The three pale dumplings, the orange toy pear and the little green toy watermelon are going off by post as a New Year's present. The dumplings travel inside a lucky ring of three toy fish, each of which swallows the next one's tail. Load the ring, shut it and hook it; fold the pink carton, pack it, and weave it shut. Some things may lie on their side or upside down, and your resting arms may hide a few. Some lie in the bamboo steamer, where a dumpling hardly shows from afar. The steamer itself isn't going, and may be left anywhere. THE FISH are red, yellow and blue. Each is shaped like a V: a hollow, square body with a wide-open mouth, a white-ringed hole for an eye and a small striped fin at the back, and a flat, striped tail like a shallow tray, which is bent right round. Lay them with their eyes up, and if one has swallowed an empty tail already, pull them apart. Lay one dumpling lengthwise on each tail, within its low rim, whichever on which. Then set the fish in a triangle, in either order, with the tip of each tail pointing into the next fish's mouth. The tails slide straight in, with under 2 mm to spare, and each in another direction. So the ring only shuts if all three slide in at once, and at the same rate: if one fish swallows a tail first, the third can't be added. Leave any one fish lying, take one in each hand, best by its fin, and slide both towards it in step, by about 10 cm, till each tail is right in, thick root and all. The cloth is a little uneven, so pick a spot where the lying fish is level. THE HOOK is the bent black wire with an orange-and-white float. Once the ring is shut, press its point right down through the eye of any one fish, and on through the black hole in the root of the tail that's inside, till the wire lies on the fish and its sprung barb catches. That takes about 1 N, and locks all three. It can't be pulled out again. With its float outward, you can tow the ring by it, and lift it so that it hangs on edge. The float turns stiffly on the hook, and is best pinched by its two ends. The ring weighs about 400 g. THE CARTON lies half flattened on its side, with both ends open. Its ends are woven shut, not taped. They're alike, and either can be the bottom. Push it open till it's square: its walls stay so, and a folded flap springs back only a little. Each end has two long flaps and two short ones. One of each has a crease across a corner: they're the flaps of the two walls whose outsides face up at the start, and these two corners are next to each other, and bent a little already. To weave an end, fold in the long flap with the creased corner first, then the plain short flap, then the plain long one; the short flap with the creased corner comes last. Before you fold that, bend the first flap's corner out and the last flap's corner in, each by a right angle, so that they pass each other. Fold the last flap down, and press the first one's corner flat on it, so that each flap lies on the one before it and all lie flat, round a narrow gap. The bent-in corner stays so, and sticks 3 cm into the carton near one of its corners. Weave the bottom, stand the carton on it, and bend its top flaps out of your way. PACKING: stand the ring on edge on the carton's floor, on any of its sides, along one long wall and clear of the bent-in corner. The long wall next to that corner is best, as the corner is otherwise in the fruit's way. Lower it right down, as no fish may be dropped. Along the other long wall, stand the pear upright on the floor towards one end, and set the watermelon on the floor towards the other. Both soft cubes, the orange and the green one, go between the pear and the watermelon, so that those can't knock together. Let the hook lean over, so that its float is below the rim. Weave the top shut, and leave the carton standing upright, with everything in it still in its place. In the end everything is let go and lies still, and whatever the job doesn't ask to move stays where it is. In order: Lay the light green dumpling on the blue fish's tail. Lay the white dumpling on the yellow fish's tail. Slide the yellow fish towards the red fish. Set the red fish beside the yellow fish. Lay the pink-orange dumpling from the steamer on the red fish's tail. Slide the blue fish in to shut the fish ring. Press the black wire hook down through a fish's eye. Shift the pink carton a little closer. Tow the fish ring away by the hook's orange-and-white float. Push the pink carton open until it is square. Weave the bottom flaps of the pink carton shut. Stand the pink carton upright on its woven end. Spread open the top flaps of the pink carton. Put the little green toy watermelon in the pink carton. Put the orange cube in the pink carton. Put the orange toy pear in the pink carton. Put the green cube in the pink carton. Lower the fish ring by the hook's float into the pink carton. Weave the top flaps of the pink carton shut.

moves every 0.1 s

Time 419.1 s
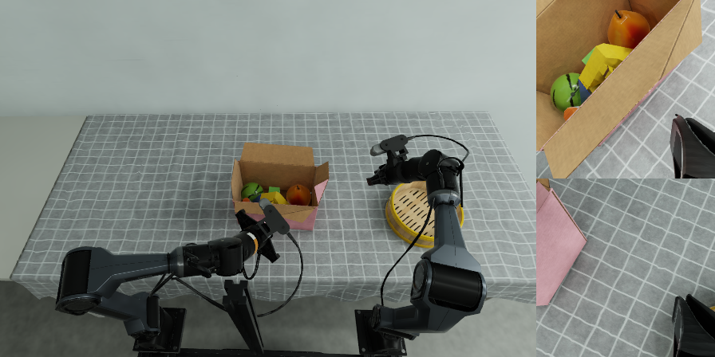C556 R575686378478582552593501538000 L498693339531575559561532428000

L494511505
L494509505502499501500
L495508504
L495507504502499501500
